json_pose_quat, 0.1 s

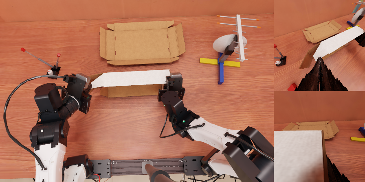R 343 -100 123, 93 5 -36, 3 -100 -5, 8. L 283 203 225, 73 -39 -56, -48 -88 -1, 0. Camera 38 30 885, 33 0 -95, -3 -100 -1
{"right": {"position": [0.343, -0.100, 0.123], "rotation": [0.030, -0.826, 0.000, -0.564], "gripper": 0.008}, "left": {"position": [0.283, 0.203, 0.225], "rotation": [0.113, 0.856, -0.219, 0.454], "gripper": 0.000}}

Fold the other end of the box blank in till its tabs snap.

{"right": {"position": [0.337, -0.118, 0.108], "rotation": [-0.016, -0.837, 0.000, -0.548], "gripper": 0.000}, "left": {"position": [0.307, 0.199, 0.221], "rotation": [0.107, 0.858, -0.209, 0.456]}}
